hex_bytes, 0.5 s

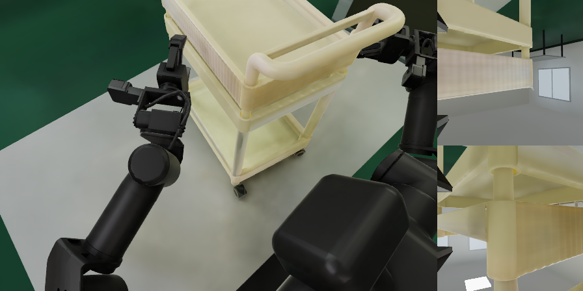R 353 487 617, -95 0 32, 0 -100 1, 63. L -84 465 532, 17 0 99, 0 -100 0, 88. Camera 980, 0 86 51, 100 0 0

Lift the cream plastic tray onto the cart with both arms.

8027FE7DE8008008006748008008008008008002AD
